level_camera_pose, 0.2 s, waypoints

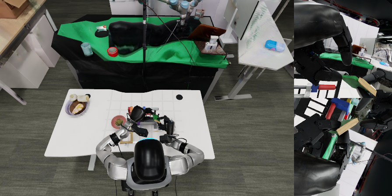R 62 900 459, -84 -3 54, 40 -71 58, 6, tips -8 80 125, 3 95 122, -44 50 62. L 15 870 467, 67 69 27, -55 71 -44, 22, tips -14 -73 125, -13 -105 125, -52 -47 58. Camera 1138, -1 82 57, 100 1 0
R515725365416497554540429558006t500500500i500500500m500500500 L504717367567569527445571456022t500500500i500500500m500500500

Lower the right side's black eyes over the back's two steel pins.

R515724364416495554541430558000i500501500 L504717367567569527445571456019
